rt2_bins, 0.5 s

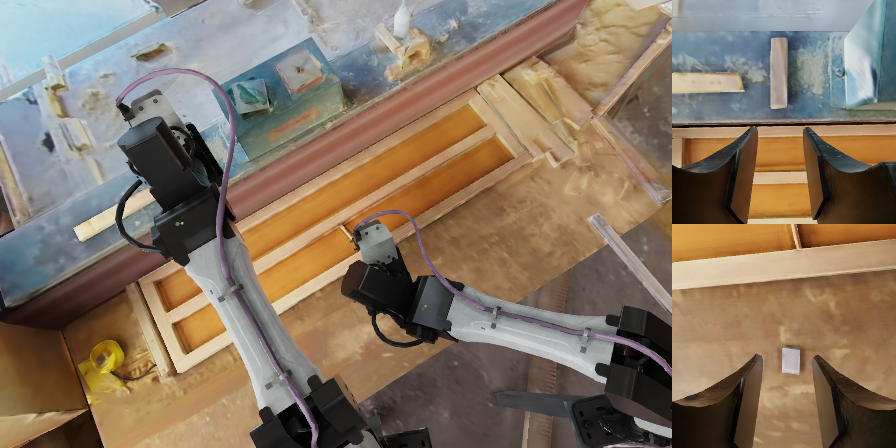R 302 160 60, 57 18 -80, 26 -96 -3, 40. L 495 424 281, 77 28 -58, 34 -94 0, 38. Camera 135 205 899, 34 1 -94, -18 -98 -8

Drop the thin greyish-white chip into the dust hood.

0 128 128 128 128 128 128 135 128 128 129 128 128 129 142
